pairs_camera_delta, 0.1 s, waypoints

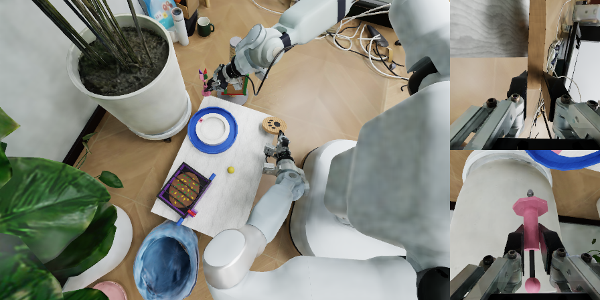R -76 -243 742, -67 15 73, -9 95 -29, 16. L 250 -80 853, 9 -71 70, 4 -70 -72, 14. Camera 1068, 0 -29 -96

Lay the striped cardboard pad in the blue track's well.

R: position x=+0 y=+0 z=+0 rotation rx=+0.0 ry=-0.1 rz=-0.2 grip=-16 | L: position x=-1 y=-11 z=-37 rotation rx=-0.2 ry=+0.0 rz=+0.0 grip=-14
